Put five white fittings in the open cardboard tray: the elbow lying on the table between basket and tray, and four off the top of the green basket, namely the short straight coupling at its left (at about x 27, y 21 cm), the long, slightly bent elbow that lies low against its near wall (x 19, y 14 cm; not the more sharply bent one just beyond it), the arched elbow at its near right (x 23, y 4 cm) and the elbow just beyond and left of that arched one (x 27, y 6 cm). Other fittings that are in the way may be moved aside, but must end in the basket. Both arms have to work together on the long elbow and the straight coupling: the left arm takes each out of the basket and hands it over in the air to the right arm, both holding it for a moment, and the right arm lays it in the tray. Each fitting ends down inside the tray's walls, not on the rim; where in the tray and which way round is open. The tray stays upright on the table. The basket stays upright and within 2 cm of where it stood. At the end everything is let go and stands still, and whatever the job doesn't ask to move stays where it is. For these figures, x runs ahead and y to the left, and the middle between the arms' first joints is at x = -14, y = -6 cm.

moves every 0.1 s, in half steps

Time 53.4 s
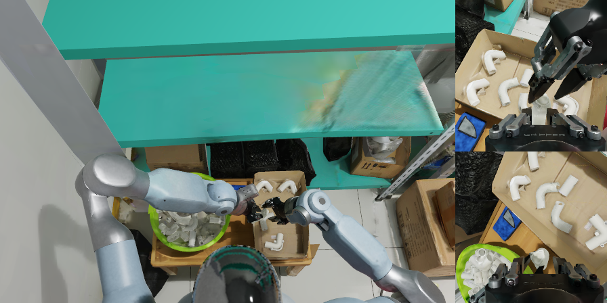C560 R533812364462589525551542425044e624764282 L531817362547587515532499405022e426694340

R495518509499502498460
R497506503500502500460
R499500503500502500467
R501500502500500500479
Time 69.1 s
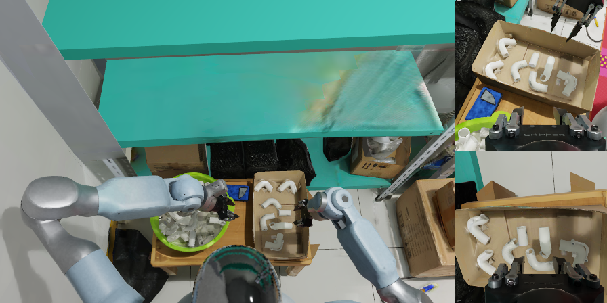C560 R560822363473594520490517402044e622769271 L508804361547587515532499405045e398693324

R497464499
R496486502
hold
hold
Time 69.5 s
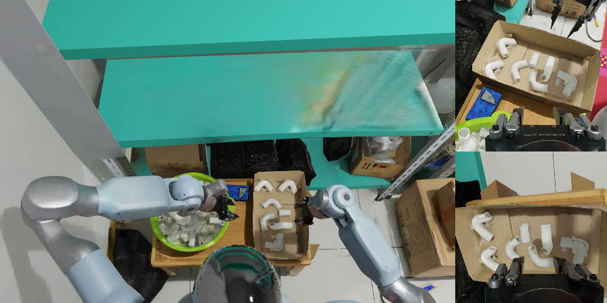C560 R560819364473594520490518402045e623768272 L508804361547587515532499405045e398693324

hold
hold
hold
hold
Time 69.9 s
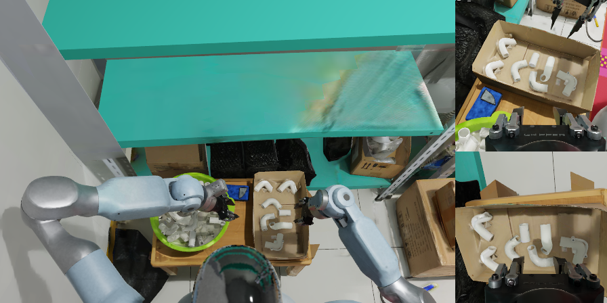C560 R560819363473594520490518402045e623768272 L508804361547587515532499405045e398693324

hold
hold
hold
hold
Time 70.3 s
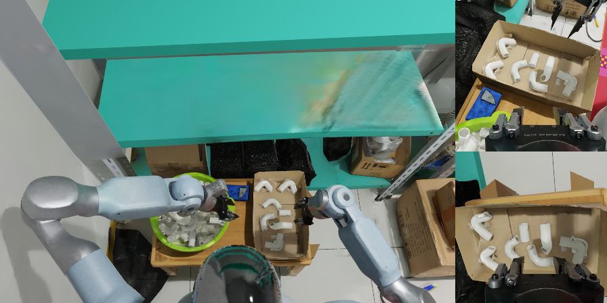C560 R560819363473594520490518402045e623768272 L508804361547587515532499405045e398693324

hold
hold
hold
hold
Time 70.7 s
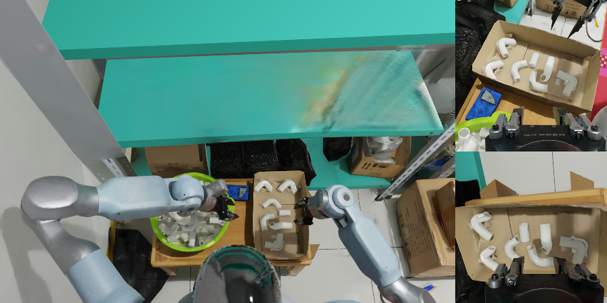C560 R560819363473594520490518402045e623768272 L508804361547587515532499405045e398693324

done
